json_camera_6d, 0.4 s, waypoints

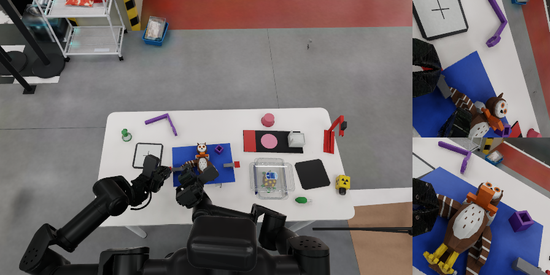R -75 136 1242, -5 -28 96, 55 79 26, 0. L -173 139 1217, 30 -24 92, 90 38 -20, 0. Camera 1280, 1 -45 -89
{"right": {"position": [-0.075, 0.136, 1.242], "rotation": [0.834, -0.539, -0.114, 0.549, 0.795, 0.258], "gripper": 0.000}, "left": {"position": [-0.173, 0.139, 1.217], "rotation": [0.298, -0.896, -0.330, 0.905, 0.375, -0.202], "gripper": 0.000}}

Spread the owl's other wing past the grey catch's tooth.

{"right": {"position": [-0.075, 0.144, 1.214], "rotation": [0.833, -0.542, -0.107, 0.550, 0.794, 0.261], "gripper": 0.000}, "left": {"position": [-0.173, 0.134, 1.214], "rotation": [0.297, -0.892, -0.341, 0.906, 0.376, -0.195], "gripper": 0.000}}
